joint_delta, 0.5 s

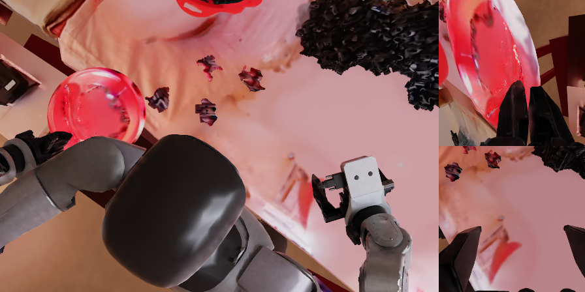R joints -5 -58 -28 -53 62 79 30, 200 -128 160, 41 58 -70, 81 -59 -1, 74. L joints 78 33 33 -7 73 -46 30, -15 277 52, 68 -16 -72, -70 16 -70, 2. Camera -13 -57 1072, 14 11 -98, 61 -80 0

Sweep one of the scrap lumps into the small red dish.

R413459646531558450418499 L531492479548609502617498
